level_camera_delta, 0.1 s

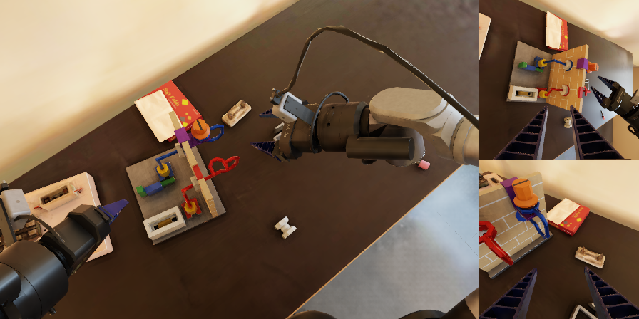R 40 679 323, -80 54 26, 29 -2 96, 67. L -198 559 123, 25 70 67, 62 -65 45, 33. Camera 810, 0 94 35, 100 0 0

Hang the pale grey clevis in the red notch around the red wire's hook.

R524524492499520502501 L500500500500500500501
